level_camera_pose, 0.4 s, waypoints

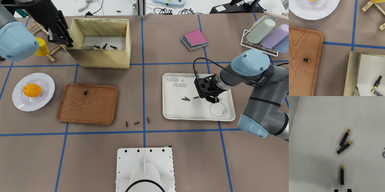R 312 610 197, 1 100 0, -23 1 97, 17. L -302 396 351, 0 100 0, -8 0 100, 19. Camera 648, 0 95 30, 100 0 0
R578652299501600500477501597017 L424599338500600500492500600019

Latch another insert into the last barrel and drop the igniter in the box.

L424619330500600500447500585020
